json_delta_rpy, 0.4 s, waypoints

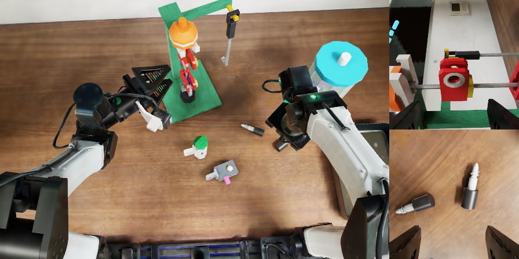R 288 -230 115, 20 -7 -98, -72 -69 -9, 56. L 384 62 246, 57 -82 -1, 0 1 -100, 58. Camera -1 5 890, 36 0 -93, -4 -100 -1

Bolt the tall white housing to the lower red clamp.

{"right": {"position": {"x": -0.1, "y": -23.2, "z": -30.6}, "rotation": {"roll": -6.6, "pitch": 0.7, "yaw": -11.6}}, "left": {"position": {"x": 0.2, "y": -0.2, "z": 0.3}, "rotation": {"roll": 0.0, "pitch": -0.1, "yaw": 0.0}, "grip": 0.63}}
